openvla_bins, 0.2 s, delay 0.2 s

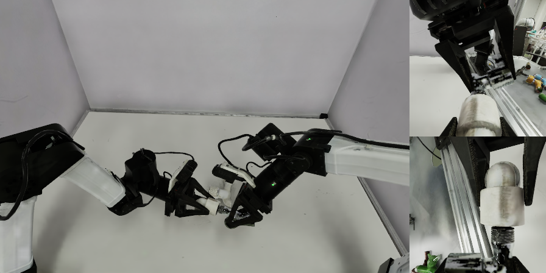R 67 183 563, -65 71 27, 27 -12 96, 56. L 6 167 599, 93 28 -24, -35 47 -81, 38. Camera 682, 2 -75 -66

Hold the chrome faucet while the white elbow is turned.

129 129 128 127 128 127 42 131 128 127 128 128 128 0
